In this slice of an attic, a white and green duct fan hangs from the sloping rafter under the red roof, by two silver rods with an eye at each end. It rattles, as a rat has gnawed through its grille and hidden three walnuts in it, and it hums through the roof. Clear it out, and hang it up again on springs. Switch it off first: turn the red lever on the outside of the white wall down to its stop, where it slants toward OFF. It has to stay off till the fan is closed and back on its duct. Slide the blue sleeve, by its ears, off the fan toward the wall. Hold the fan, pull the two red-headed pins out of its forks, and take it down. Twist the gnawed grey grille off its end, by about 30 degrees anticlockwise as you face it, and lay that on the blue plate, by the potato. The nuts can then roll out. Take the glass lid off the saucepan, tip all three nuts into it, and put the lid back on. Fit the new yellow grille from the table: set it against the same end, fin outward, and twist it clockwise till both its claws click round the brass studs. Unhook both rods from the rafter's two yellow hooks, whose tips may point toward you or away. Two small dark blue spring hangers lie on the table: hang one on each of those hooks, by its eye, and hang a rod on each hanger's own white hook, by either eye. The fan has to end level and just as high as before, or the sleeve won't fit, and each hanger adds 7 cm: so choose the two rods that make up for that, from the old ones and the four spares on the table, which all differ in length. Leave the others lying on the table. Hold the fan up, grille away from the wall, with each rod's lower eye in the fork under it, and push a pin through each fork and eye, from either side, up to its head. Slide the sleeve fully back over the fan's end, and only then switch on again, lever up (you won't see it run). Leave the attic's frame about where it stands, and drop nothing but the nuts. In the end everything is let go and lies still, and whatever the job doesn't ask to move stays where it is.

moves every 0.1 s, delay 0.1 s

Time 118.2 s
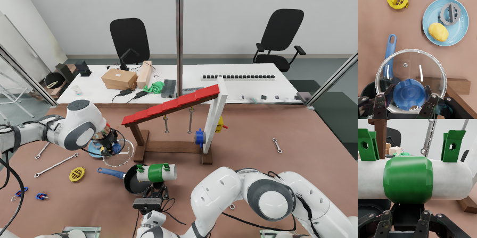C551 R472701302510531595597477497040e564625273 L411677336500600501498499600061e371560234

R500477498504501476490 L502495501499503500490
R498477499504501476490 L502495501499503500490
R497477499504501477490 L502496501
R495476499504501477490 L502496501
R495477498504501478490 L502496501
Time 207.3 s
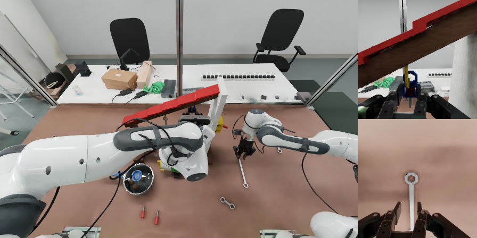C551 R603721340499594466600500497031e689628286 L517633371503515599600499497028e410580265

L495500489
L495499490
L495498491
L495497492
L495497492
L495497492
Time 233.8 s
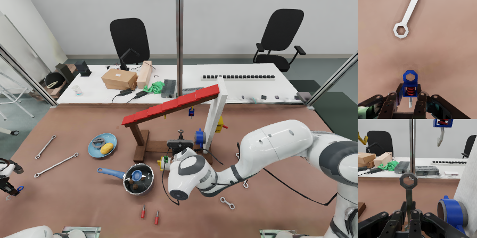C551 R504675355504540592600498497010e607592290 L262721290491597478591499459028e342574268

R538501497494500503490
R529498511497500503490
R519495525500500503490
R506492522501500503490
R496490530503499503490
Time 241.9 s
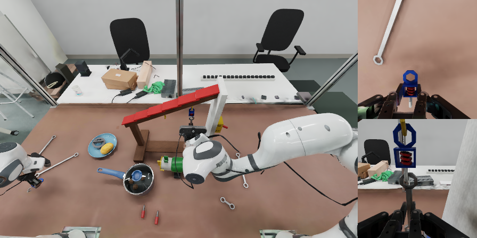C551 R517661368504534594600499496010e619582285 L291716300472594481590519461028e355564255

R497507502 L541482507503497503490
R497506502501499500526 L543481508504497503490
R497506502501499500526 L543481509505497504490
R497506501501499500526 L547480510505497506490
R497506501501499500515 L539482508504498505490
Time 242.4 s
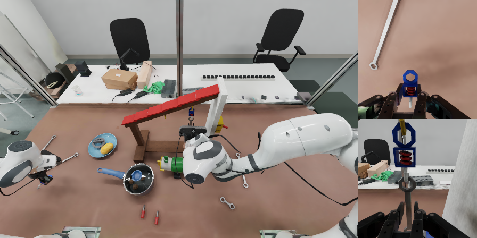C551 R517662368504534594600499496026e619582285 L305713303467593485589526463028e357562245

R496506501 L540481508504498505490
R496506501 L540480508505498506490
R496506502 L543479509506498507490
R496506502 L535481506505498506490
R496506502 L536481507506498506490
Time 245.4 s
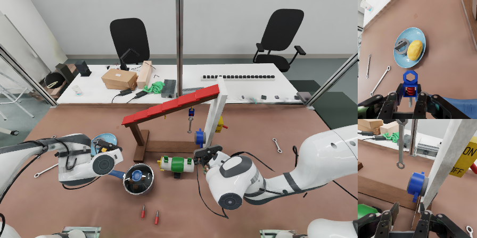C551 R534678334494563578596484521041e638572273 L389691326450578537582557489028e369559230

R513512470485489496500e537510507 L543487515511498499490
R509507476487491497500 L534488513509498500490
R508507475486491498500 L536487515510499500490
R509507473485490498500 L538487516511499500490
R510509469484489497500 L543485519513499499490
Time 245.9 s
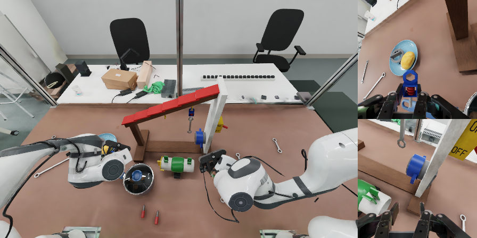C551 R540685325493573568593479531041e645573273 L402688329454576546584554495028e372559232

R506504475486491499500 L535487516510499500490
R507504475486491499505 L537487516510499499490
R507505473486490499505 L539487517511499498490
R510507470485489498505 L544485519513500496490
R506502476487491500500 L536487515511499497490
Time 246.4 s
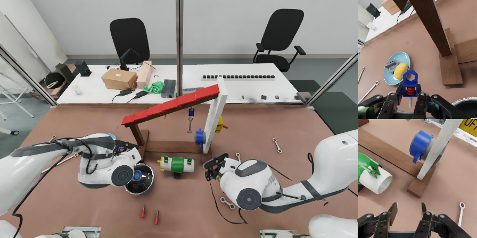C551 R547692316494583556588478542046e653576274 L416684333459572556587550499028e375560234

R506502475487491500500 L538487515511500497490
R506503474486490499500 L540486516511500496490
R508505470485489499500e534523509 L546484518513500494490
R504501476487490500500e531521508 L538487515510500495490
R505503476487490500500 L540487516510500494490
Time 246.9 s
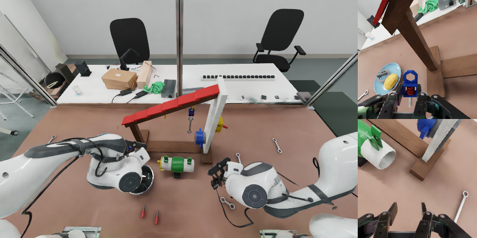C551 R553698307496589544583479551046e659579275 L428681337466568565590543502028e378560237

R507505475486490500500 L542487517510500493490
R510509472484490499500 L547485519512501492490
R506505478487492500500 L540488515510501493490
R506505477486491500500 L543488515509501492490
R507506475486490500500 L545488515509502491490
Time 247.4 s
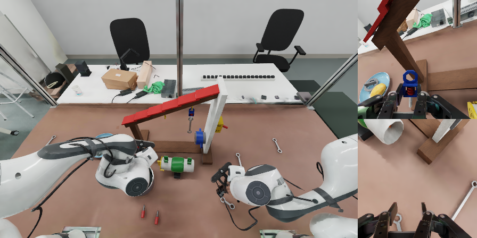C551 R560705297498595530576482562046e665583277 L443677341475562574594534504028e382561241

R510508472485489499500 L550485518510502489490
R506504478487492500500 L542488515508502491490
R506504478487492500506e524525509 L544488515508502490490
R507505477486491500506e524527510 L547488516508503488490
R509508473485490499506 L552486517509504486490
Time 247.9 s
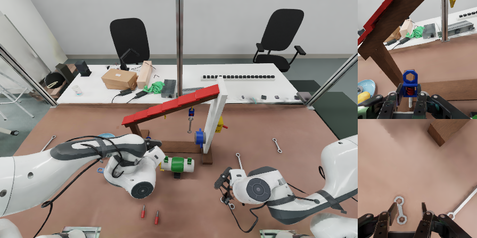C551 R566711288502599517570486571050e668587278 L457673345485557581597523502028e386562244

R504504478487492501500 L543488514507502489490
R503505478487492501500 L543488517508502489490
R503506477487492501500 L546487520508503488490
R504508477487491500500 L547486522509503488490
R499512482490493501500 L541488531509502490490
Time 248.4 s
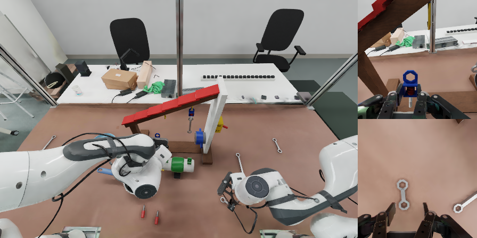C551 R573717280507600504563493577053e671591281 L470670349497551586600509498028e389564248

R494516487492495502500 L534490541509501492490
R489512492495496504500e501521517 L524492537507500494490
R484509498497496505500e501520516 L515494544507499496490
R480506502498497506500 L509494549508498497490
R479502504499498507500 L507493541507498498490
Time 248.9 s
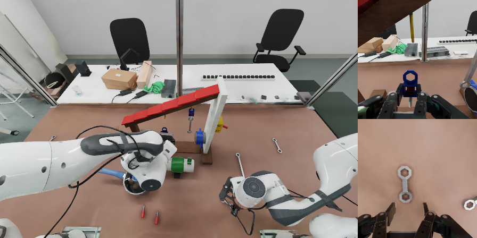C551 R578724274511599497560496580053e670594284 L479669360504544590600502495028e394568255

R479499505499498507500 L507491544508498498490
R478496505499498507500 L508488547510498498490
R478495505500499507500 L508478543513498498490
R478495505500499507500 L508470537515498497490
R479495505500499507500 L508463526516498497490
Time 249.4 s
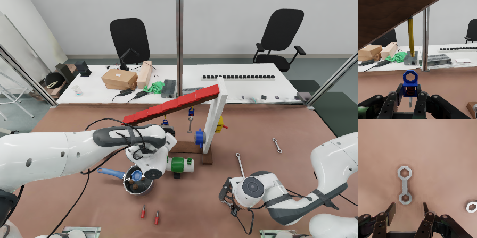C551 R578726274511599496560496580053e670595285 L479667374504535593600502495028e397571262

R479495504500499507500 L508459517515498497490
R479495504499499507500 L507465510512498498490
R479494504499499507500 L507466506511498498490
R479494504499499507500 L506467504511498498490
R479494504499499507500 L505467503511499497490
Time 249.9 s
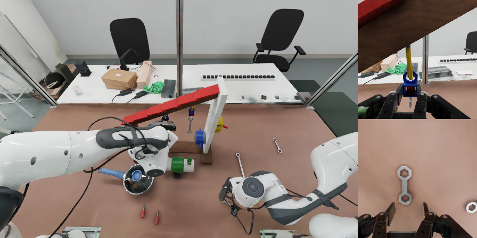C551 R578726274511599496560496580053e670595285 L480660379504523597600503495028e398572263

R479494504499499507500 L504471502509499497490
R479494504499499507500 L503475498507499497490
R482495504500499506500 L502478495506498498490
R487496502500498504500 L501478493505498498490
R493498501e505510504 L501480490505498498490
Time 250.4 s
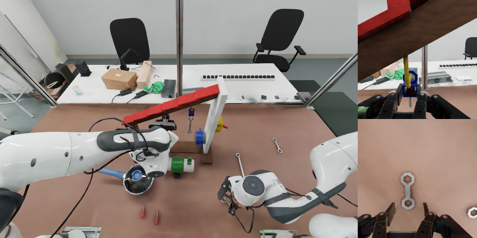C551 R574725275507600496560499580053e671596286 L481656379504518598600502495028e398572262

R497499500e504507503 L499481488504498498490
L497482487504498498490
L496482489504498498490
R502500502 L495481491504498497490
R503500502 L496481493504498497490
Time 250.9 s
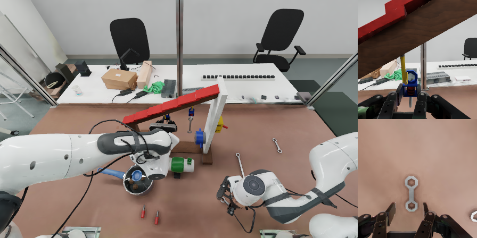C551 R572724275504600496559501580053e672599287 L482656377505517598600502495028e399572262

R502500502 L496481494504498498490
R502500502 L497481495504498498490
R502500502 L497482495504498498490
R502500502 L497482495504498498490
R502500502 L497482495504498498490
R502500502 L497482495504498498490
L497481495504498498490
L498484495503498498490
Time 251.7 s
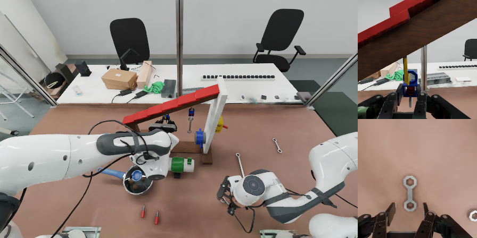C551 R572724275505600496559500581053e672599287 L481655377504516599600502495028e399572261

L498489495
L498493497
L497496498
L497497498
L498497498
L498497499
L498496499
L498496499
L498496499
L498496499
L498496499
L498497498
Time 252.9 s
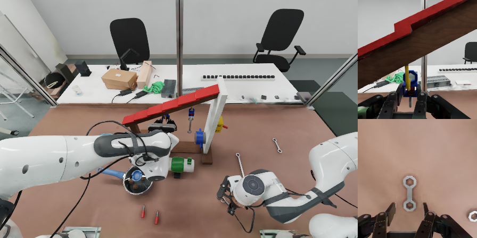C551 R572724276505600496559500581053e672599287 L481652376504514599600501496028e398571260

L499498498
L498500498
L498501499
L498501499
L498501499
L498501499
L498501499
L498501499
L498501499
L498501499
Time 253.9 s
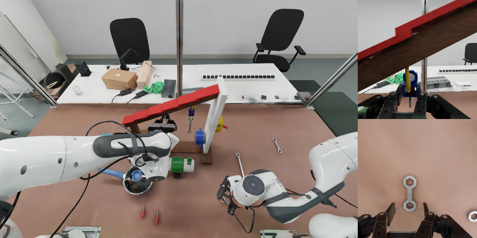C551 R572724276505600496558500581053e672599287 L481651375504513599600500496028e398571259

hold
hold
hold
hold
hold
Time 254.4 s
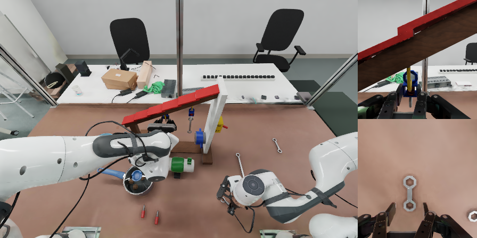C551 R572724276505600496558500581053e672599287 L481651375503514599600500497028e398570259

R502503497 L501500497
R505506495 L501500494
R505511495 L501499491500500500490
R506514494 L501499490
R505513493 L500498492
R503513493 L500499493
R500512493 L500499494
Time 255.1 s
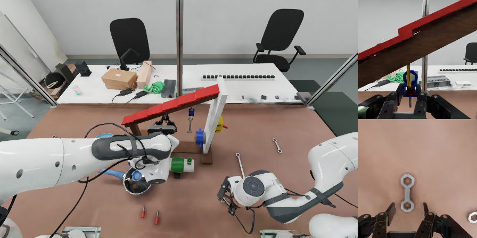C551 R574727276506600497557499582053e672600287 L481651372503514599600500497028e397570258

R499513493499503501500 L500500494
R498510493499503501500 L500500492
R497508494499503502500 L501499490
R496505496499503502500 L501498491
R496504496499503502500 L501498494
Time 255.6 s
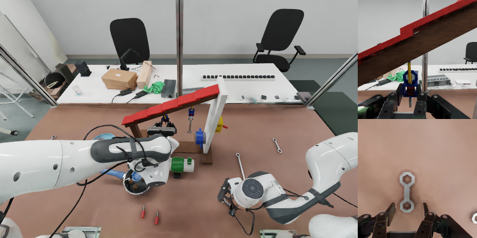C551 R575729275507600497557498582053e671600289 L481652370503515599600500497028e397569257

R496504496499503502500 L500496496
R496504496499502502500 L500496497
R496504496499502502500 L500496497
R496504496498502502500 L500496499
R496504496498502502500 L500496499
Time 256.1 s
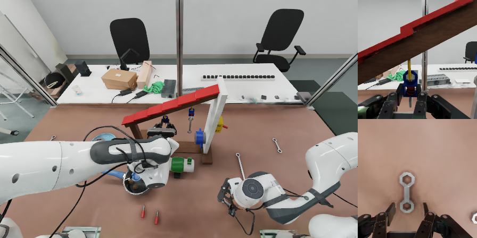C551 R575729275507600497557498582053e671601289 L481652369503515599600501497028e397569257

R496504496498502502500 L500496500
R496504496498502502500 L500496500
R496504496498502502500 L500496500
R497503497 L500496500
R498502499 L500496500
R498501500 L500496500
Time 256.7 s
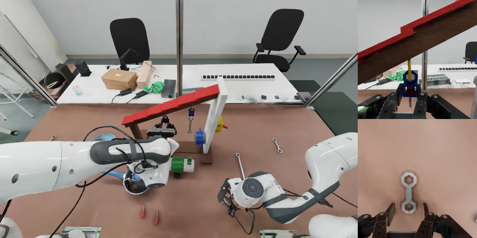C551 R574730274506600495558500581053e671601289 L481652369503515599600500497028e397569257

L500496500
L500496500
L500496500
R499500500501501500460 L500497498
R500500500501501500460 L500499497
R500500500501501500460 L500501496500500499490
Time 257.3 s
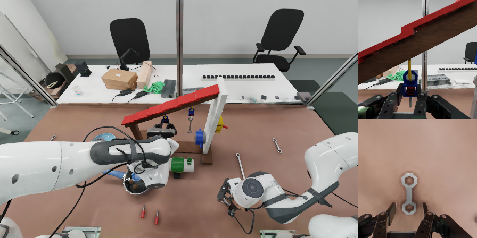C551 R574730274506600495559500581051e670601289 L481652369503515599600500497028e397569257

R500500500500500500464 L500503495
R501500500500500500473 L500505496
R501500500500500500473 L500508497
R500486501500500500473 L500510499
R499471502 L500511500
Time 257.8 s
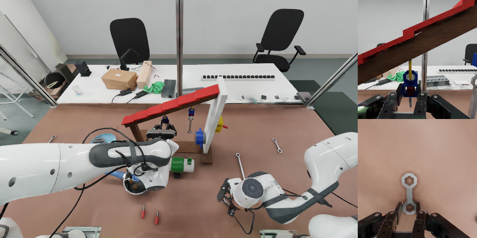C551 R574730274506600496559500581027e670601289 L481652367503513599600499497028e397569256

R491460507502502499490 L500511500499500501525
R488455512503504497490 L500511500499500501525
R488456516504504495490 L500511500499500501525
R485459519505505493490 L501511500498500500516
R483460520506507493490 L502511500
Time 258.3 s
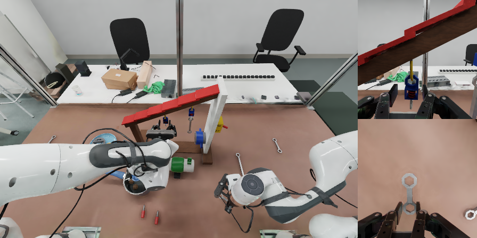C551 R567718278505600499562498578027e670597287 L480652367502513599600499498051e397569256

R480461520506507493490e475485502 L503509501
R486470515505505493490e478486502 L503509501
R485469515506506493490 L503509501
R485467516507507493490 L503509501
R483462519508508493490 L503509501
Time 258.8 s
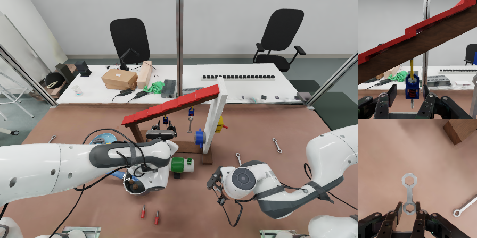C551 R559707284508600505567491574027e665595289 L480652367502513599600499498053e397569256

R488468517507506493490 L503509501
R487468519509506493490 L503507493
R486467520510507493490 L503506486
R483463522512508492490 L503503480
R488468518510506493490 L502500482
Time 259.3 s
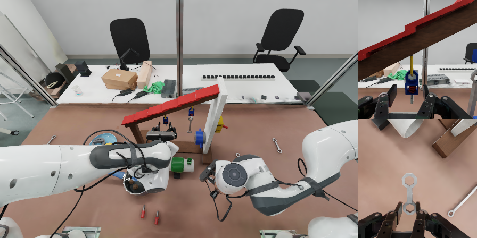C551 R550696291510599512573485566027e657592290 L481654365503515599600499498053e397569255

R484470520511507493490e464470484 L496494479
R482472523512508493490 L491490477499500500500
R478471526513509494490 L487487473498500500500
R483476522511507494490 L488487477
R480479525512508495490 L479485480495501501500
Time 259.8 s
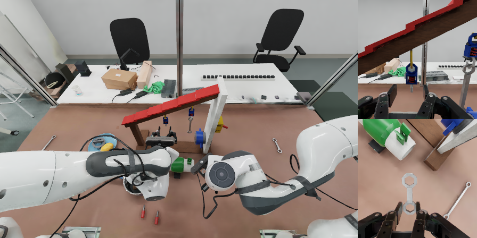C551 R541687298513597522578476558027e646586288 L480655358503517599600498498053e395567252

R478481528513509496490 L471485482491501502500
R474482532515510497490 L463484484488501502500
R480483528513508497490 L467483489490501502500
R477481530515507498490 L462481489489502502500
R474480533517508500490 L459482487487502503500
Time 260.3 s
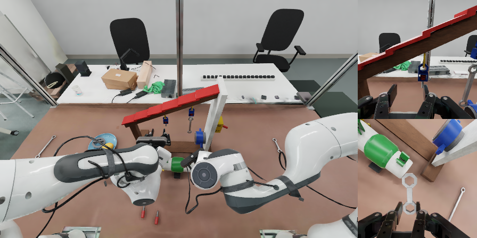C551 R530683306515594532583470547027e633582286 L472651352502527596600497499053e386562243

R471479536519508501490 L455483485485502503500
R479482528515506500490 L464485489489502502500
R478480528515507501490 L463483488489503502500
R476479531516507502490 L461484485488503502500
R473478535518508503490 L458485484486503502500
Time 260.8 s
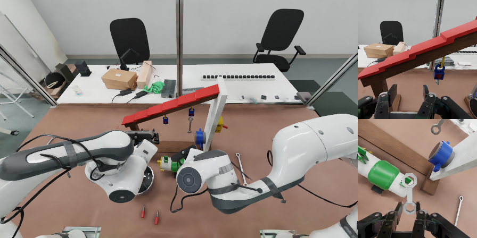C551 R520681313515589543587467537027e623580283 L460647349502540592600498499053e376560232

R469482536519509504490 L453481484485503502500
R468485536519509505490 L451479483485503501500
R473488532518509505490 L455479484487503501500
R474495531517509506490 L459480484488504501500
R474503531517509507490 L464483483489504501500
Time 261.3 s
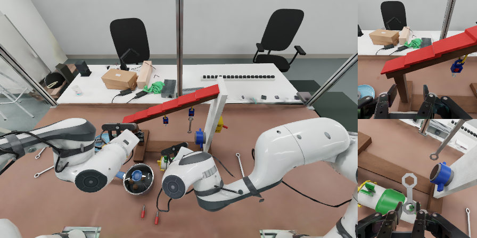C551 R506678326512578561593469521027e609582282 L443643344500560580600500500053e362561219

R478507528515508507490 L472486484490505500500
R476515527514508508490 L477488486492504500500
R474519527513507510490 L479489488493504501500
R477518524511507509490 L482490490495503501500
R476520525511507510490 L488491493497503502500
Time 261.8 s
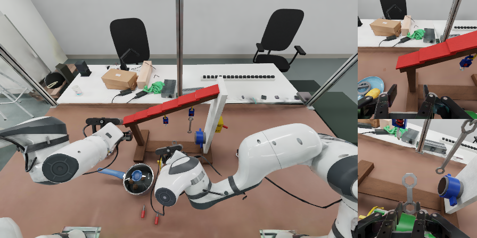C551 R496680334508566575597477509027e600586282 L433640341502569573600499499053e352563213

R473520527512507511490 L493493496498503502500
R478516524511506509490 L496494497499503502500
R479516528511506509490 L498495498500503501500
R479515533512506510490 L498495499
R483512532511506508490 L497494499
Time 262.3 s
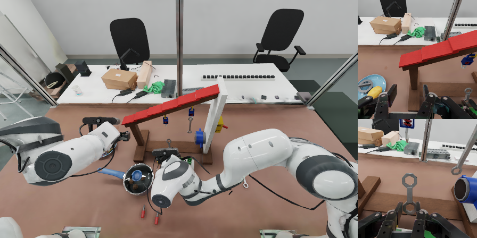C551 R485688343502553584600493502027e591597285 L431639339502571571600499498053e349564211

R490509539510505505490 L498493499
R495506544509505503490 L498493500
R499502539507504501490 L498493500
R502500543506504500490 L498493500
R503499545506503499490 L498493500
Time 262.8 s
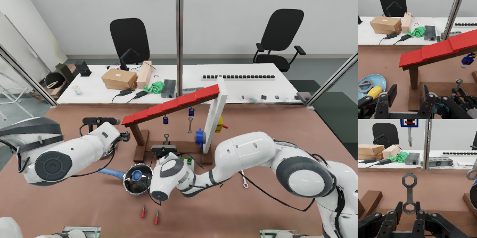C551 R481691356501543590600501499027e586605287 L431639339502571571600499498053e349564211

R503499537505503499490 L498493500
R503499540506502499490 L498493499
R501498543507501498490 L499494499
R501490540511501498490 L500497499
R502482536514501498490
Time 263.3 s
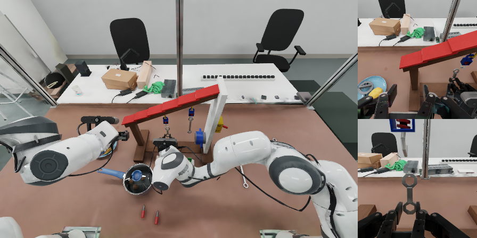C551 R481690370502534594600501498027e585609289 L430637339503570571600499497053e348564211

R502475526516502498490
R503472518516503499490
R504476511512503499490
R505478508511503499490
R507480508510503499490
